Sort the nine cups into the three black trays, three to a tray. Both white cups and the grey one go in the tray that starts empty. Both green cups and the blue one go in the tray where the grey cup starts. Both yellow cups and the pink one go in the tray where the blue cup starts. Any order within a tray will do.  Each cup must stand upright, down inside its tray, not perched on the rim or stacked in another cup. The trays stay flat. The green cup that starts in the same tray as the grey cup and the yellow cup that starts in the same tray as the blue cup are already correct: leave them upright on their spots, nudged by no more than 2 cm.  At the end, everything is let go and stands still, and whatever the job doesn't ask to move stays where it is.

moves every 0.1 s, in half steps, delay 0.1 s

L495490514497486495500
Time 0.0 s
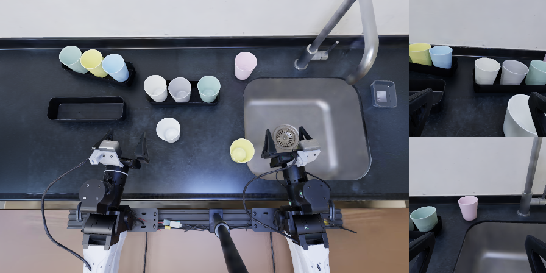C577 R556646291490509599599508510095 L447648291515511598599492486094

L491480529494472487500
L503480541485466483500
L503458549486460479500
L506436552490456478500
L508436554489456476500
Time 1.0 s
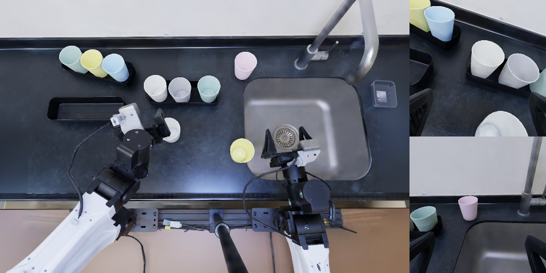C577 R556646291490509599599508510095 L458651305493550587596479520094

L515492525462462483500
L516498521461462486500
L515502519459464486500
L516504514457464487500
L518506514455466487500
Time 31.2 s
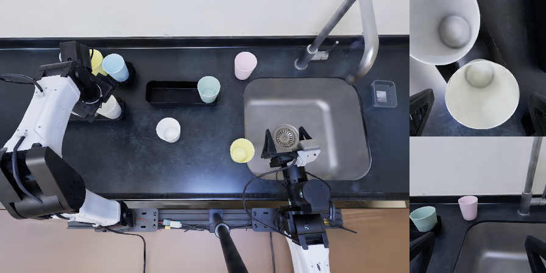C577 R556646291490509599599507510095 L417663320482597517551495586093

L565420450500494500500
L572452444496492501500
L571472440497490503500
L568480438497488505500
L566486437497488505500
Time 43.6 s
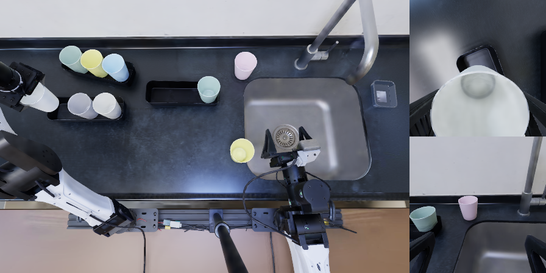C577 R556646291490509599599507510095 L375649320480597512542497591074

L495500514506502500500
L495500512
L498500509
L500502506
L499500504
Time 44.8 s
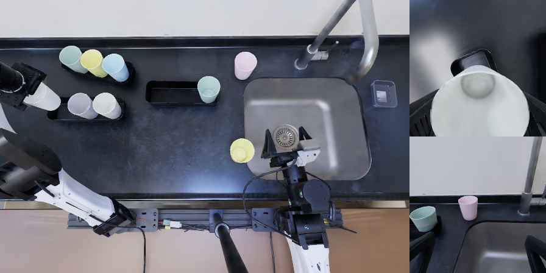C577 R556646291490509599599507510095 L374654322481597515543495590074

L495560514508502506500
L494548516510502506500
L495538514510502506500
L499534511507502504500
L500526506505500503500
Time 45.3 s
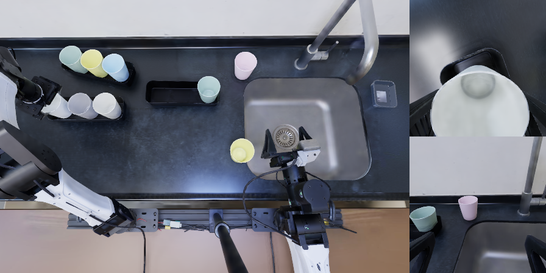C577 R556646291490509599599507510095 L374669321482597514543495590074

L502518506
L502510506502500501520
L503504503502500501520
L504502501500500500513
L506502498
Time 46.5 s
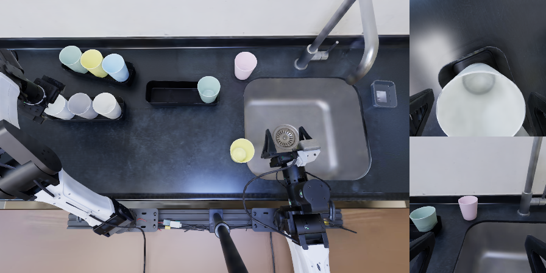C577 R556646291490509599599507510095 L374668321482597514543495590093

L508374523506498509500
L513410542507498511500
L518446559506498513500
L519482570504498514500
L513496573505496517500
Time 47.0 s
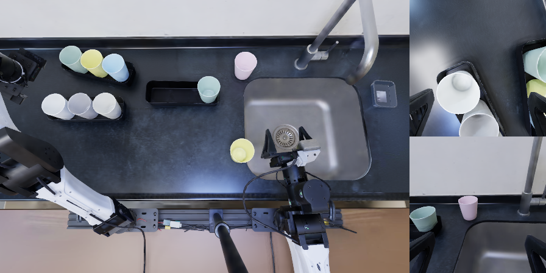C577 R556646291490509599599507510095 L374648331475594524546490588093

L507486575510494520500
L499472583515492525500
L498462594522492527500
L499466598522494529500
L501470597524494529500
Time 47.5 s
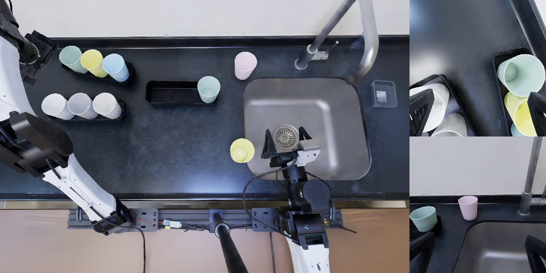C577 R556646291490509599599507510095 L377649347467590529548490587093

L500470599529494530500
L500484593528494526500
L497494583527494522500
L494492564521492517500
L493500543516492512500
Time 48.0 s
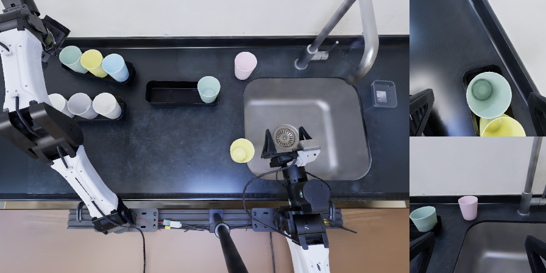C577 R556646291490509599599507510095 L379651362458582538551487585093

L491504529511492510500
L494506522508492508500
L494514518503494505500
L498522515501494504500
L499522513501494504500
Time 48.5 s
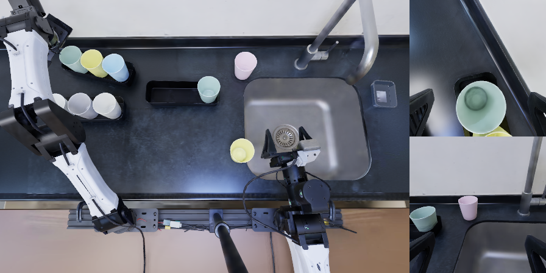C577 R556646291490509599599507510095 L378654365455580540551486585093

L499512513503494505500
L499504513505494505500
L499510513503494503500
L501512510501496504500
L503510510501496504500
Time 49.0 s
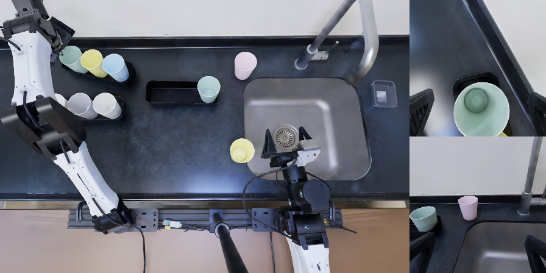C577 R556646291490509599599507510095 L378657366456581539550487585093

L502500508503496505500
L502494508505496505500
L502494508505496505500
L502490508503496505500
L502486508505496505500
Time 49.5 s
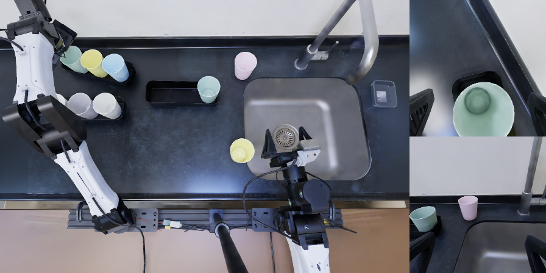C577 R556646291490509599599507510095 L377660366456581538550488586093

L502486508505496505500
L502486508505494505500
L502486508505494505500
L502486508505496505500
L502486508505496505500
L502486508505496505500
L502486508505496505500
L502486508505496505500
L502486508505496505500
L502486508503496505500
L502488506503496503500
L499490504
L497490503
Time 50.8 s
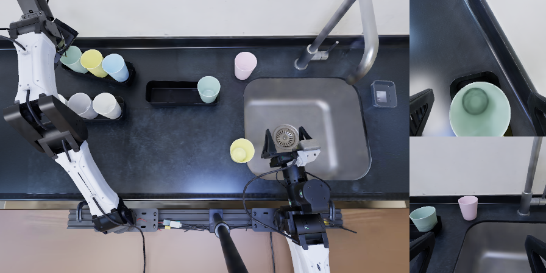C577 R556646291490509599599507510095 L378660367455581538550487586093

L495490503
L497490503
L497490503
L497490503
L497492503
L497492503
L501508504500498500500
L507524504496498499500
L508542508
L507560511493500498500
L503562510
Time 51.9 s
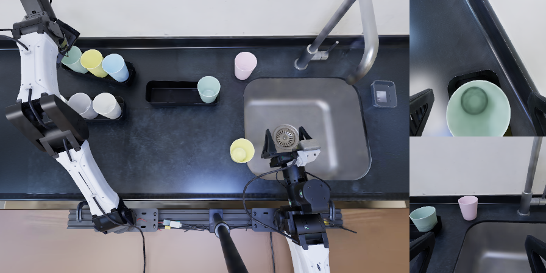C577 R556646291490509599599507510095 L379662368455581537549488586093

L500562506
L501554502
L502546499496498499500
L502534499498498499495
L502524499498498501495
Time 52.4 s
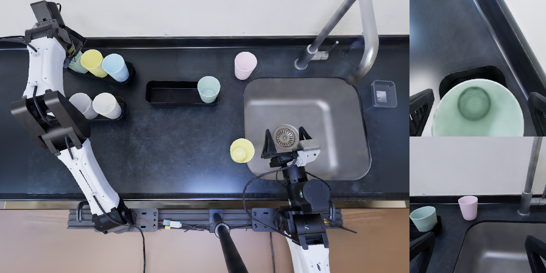C577 R556646291490509599599507510095 L380670368455582536549489586092

L502520499498500501490
L501516498498500501490
L499512498498500501490
L499510498498500499490
L499508498498500501490
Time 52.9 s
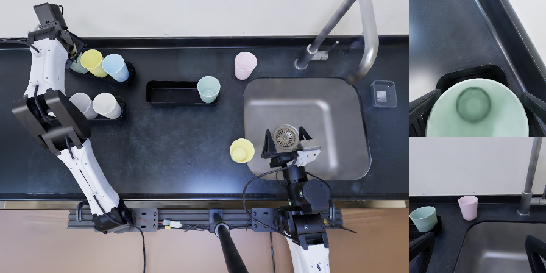C577 R556646291490509599599507510095 L380672368455582536549489587076

L499508498498500501490
L499508498498500501495
L499508498498500501495
L500486494496500499495
L503462489493500498505
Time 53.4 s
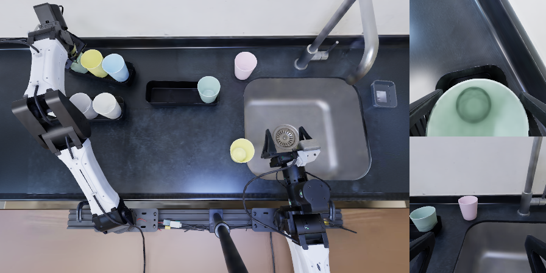C577 R556646291490509599599507510095 L380672368455582536549489587074

L503414489501498502500
L505372486510498506500
L509348479517500508500
L513318472521502509500
L510328477523502508500
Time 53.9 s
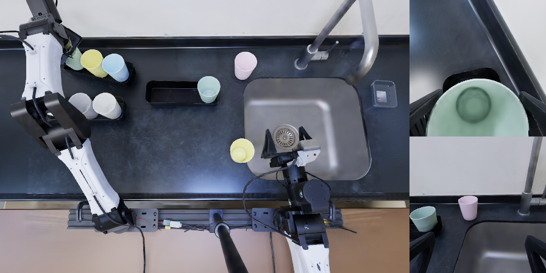C577 R556646291490509599599507510095 L380662368454581537549488586074

L522334475519510507500
L536356472512520507500
L562392469497534503500
L587410469489546499500
L601430473487554497500
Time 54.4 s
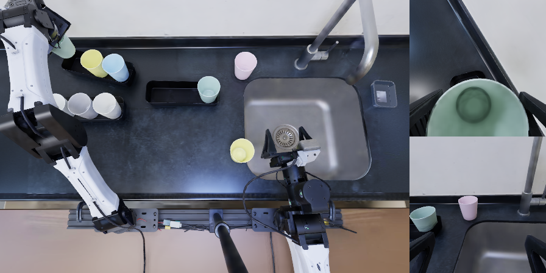C577 R556646291490509599599507510095 L384643366454577545555485582074

L602438479486558495500
L601444481495560497500
L598450480500560500500
L601448473506562500500
L601440481515562500500
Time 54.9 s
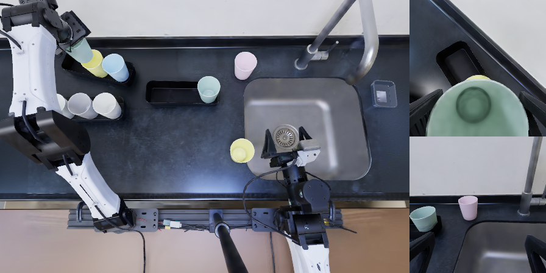C577 R556646291490509599599507510095 L401643362471584547578492562074

L599436484516564500500
L597438484518564499500
L597442483516564500500
L598446480516564500500
L600446480516564500500
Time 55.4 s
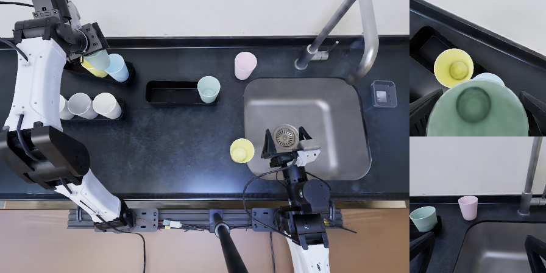C577 R556646291490509599599507510095 L418643357489584553594491533074

L599446476516564498500
L598446472514564498500
L597450468514564496500
L599454461511566495500
L600460455507566494500
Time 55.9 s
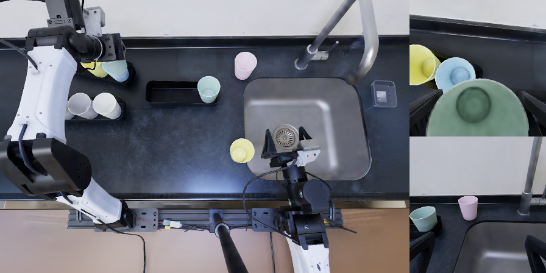C577 R556646291490509599599507510095 L434643352508584553600491500074

L601460452507566494500
L602462446505564495500
L601462442504564493500
L601460442506564492500
L600462447506564492500
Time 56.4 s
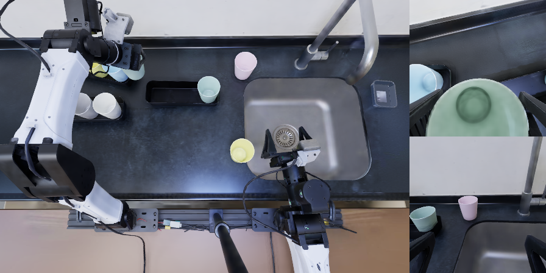C577 R556646291490509599599507510095 L450644348526584547593490466074

L601464450504564493500
L603466450504562491500
L601466452504560491500
L600470455501558489500
L597474453501556489500
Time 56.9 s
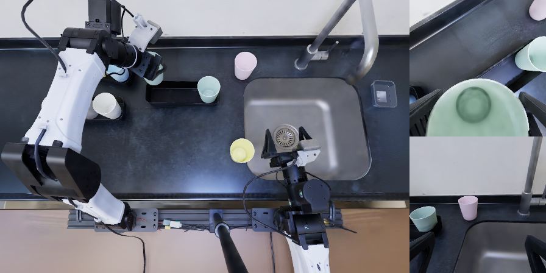C577 R556646291490509599599507510095 L467643341541584536577490437074

L594486458499550490500
L585494461497544490500
L568492469497536490500
L549498481497526490500
L534502489497518490500
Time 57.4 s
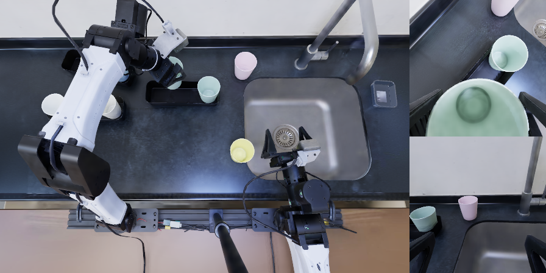C577 R556646291490509599599507510095 L481644337548584526559491420074

L529506492497514490500
L527506493497514490500
L528506495499512490500
L526506495499512490500
L525508493499512490500
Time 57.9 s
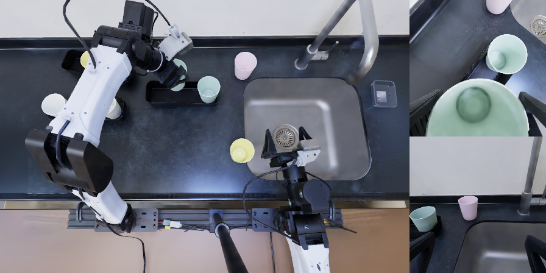C577 R556646291490509599599507510095 L484647337549584524556490418074

L525512493497512490500
L523512492495512491500
L522508490495510489500
L520502489497510488500
L520494489497510488500
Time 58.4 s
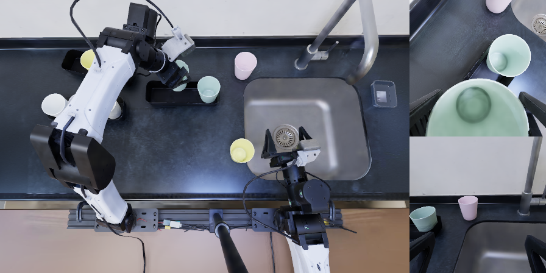C577 R556646291490509599599507510095 L485650338549584523555490417074

L517492487497510488500
L518492489497508490500
L518492489497508490500
L518492489497508490500
L518492489497508490500
L518492489497508490500
L514492490497508490500
L510494491498506492500
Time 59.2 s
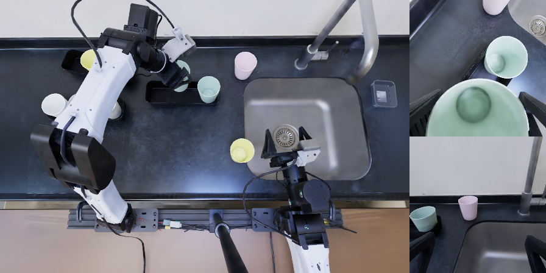C577 R556646291490509599599507510095 L486649337551583522553489416074

L507496494499504496500
L503498495
L501498496
L501498496
L501498496
L501498496
L501498496
L501498496
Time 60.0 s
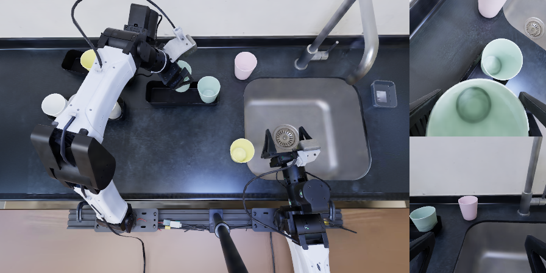C577 R556646291490509599599507510095 L487649337553582521552488415074

hold
hold
hold
L501518504502500499500
L505534511506500498500
L506560513506500498500
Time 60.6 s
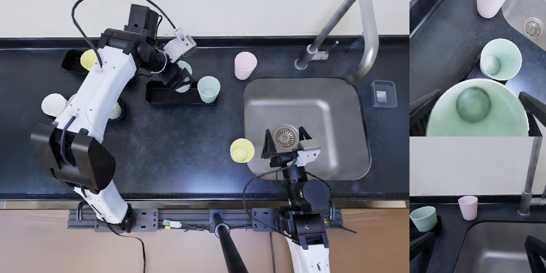C577 R556646291490509599599507510095 L487650336554582520551487415074

L506570515508500498500
L505570517510500497500
L505570517508500498500
L505562517508500498500
L504556515506500498500
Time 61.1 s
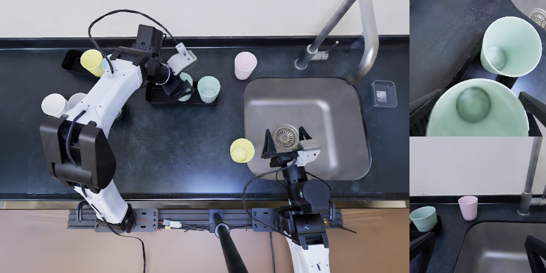C577 R556646291490509599599507510095 L487664335554582519551486415074

L503544512
L502534508504500499500
L502520508504500499520
L503512510504500499520
L503508510504500499513
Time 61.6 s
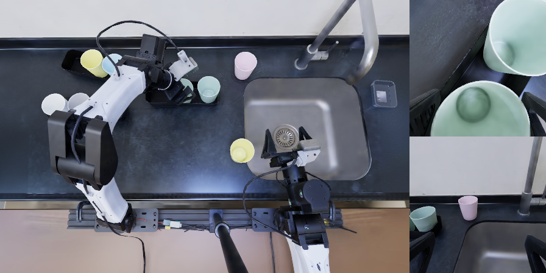C577 R556646291490509599599507510095 L487671335554582519551486415087

L502510506
L499510504
L499512504
L498482499498500501500
L495452495496498501500
L495452495
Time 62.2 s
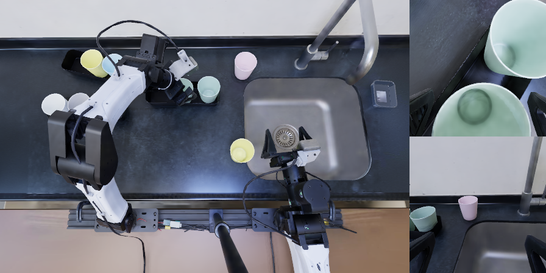C577 R556646291490509599599507510095 L487671335554582519551486415093

R504500501500502500500 L494424502
R506500500500504500500 L494406502504498499500
R509498502500506500500 L493386504506496500500
R508498500 L494402502506496500500
R521498503500514500500 L507412480506494498500
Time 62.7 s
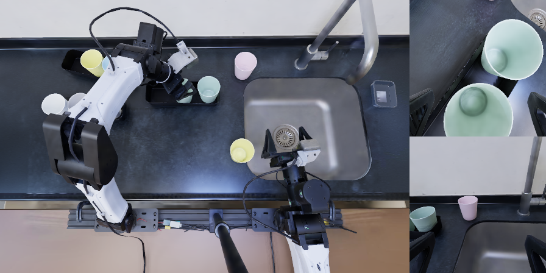C577 R556646291490509599599507509095 L488662336554582518551485415093

R532498504500520500500 L522422459506492498500
R548496502500530500500 L539430444506490498500
R558494501500538500500 L546442440508488500500
R570490498500546500500 L543456445508486500500
R577488494501550502500 L542464456512482499500
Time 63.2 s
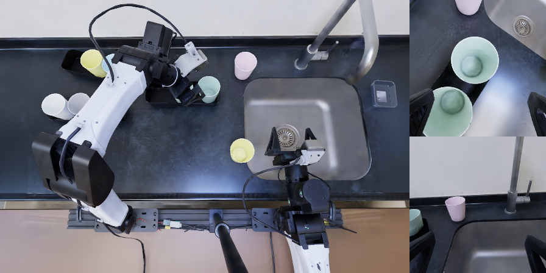C577 R562647292503510599600506497095 L496652326555582517549485414093

R582482489502554501500 L541468458512482499500
R582474482507556502500 L541466458512480499500
R583470476507556502500 L541464460514480498500
R580468473509556502500 L541464460514480498500
R577468469509552502500 L541466460514480496500
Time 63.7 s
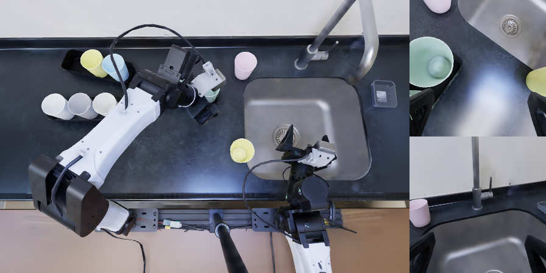C577 R575647290532512594594504467095 L506652312554582517551485415093

R570472467507550502500 L542466462512478497500
R562474467509546502500 L542466462512478497500
R554476469507542502500 L542466462513478494500
R543480474507534502500 L541466460513478494500
R532478479507526502500 L542466462513478494500
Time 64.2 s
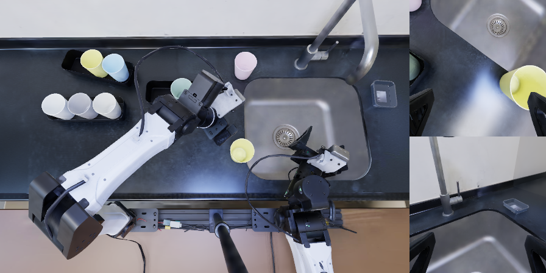C577 R585646285555511583583504444095 L517652298552583518552485416093

R521478484509518502500 L545462465513478493500
R514478490507512502500 L545464467513478493500
R509480494507506502500 L540476473513480493500
R505482497507504502500 L537486482511482493500
R505484497505504503500 L530492494511484495500
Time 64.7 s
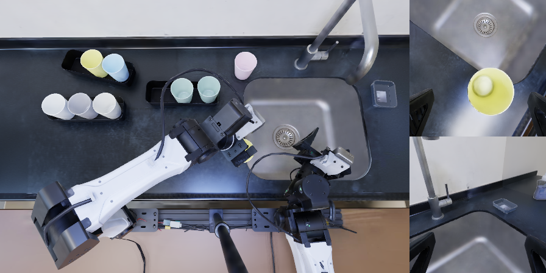C577 R588645283561510579579504438095 L528652284552584518553486416093

R503484497505504503500 L522500511511484495500
R505484497507504502500 L516510521509484495500
R505484497505504503500 L513518526508486498500
R505486497505504503500 L511522526508486500500
R505486497505504503500 L512518524508488498500
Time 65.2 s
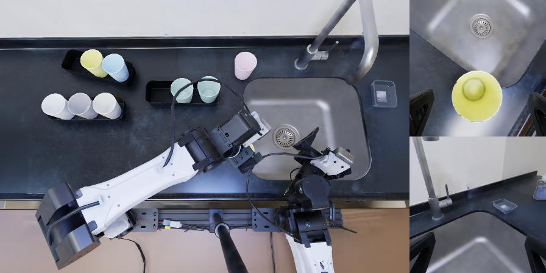C577 R588645283561510579579505438095 L532654281552583520554486417093

R505486497505504503500 L512514522508488498500
R503486497504504501500 L511512524508488498500
R503486497504504501500 L511514524508488498500
R505486497504504501500 L510510522508490498500
R505486497504504501500 L506506521508490498500
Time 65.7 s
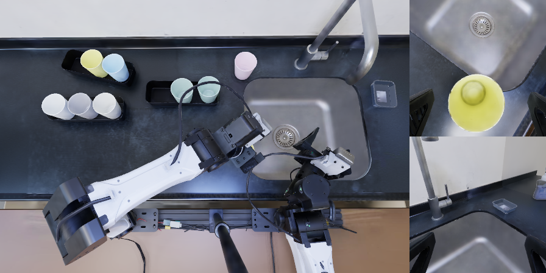C577 R588645283561510578578505438095 L533658282551584520554486417093

R503486497504504501500 L505502519508490498500
R503486497504504501500 L503498520508490498500
R503486497504504501500 L503500520508490498500
R503486497 L503500520508490498500
R503486497 L501500520508490498500
